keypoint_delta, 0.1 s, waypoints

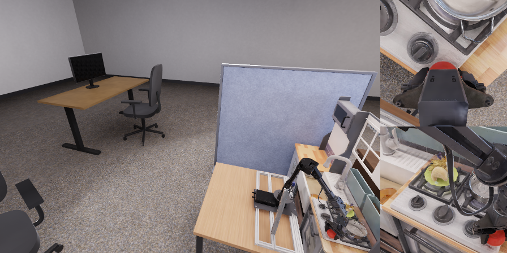R 757 970 640, 2 100 -1, 34 -2 -94, 44. Camera 997, 0 46 89, 100 0 0

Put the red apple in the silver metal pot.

R501490498514500462484502544
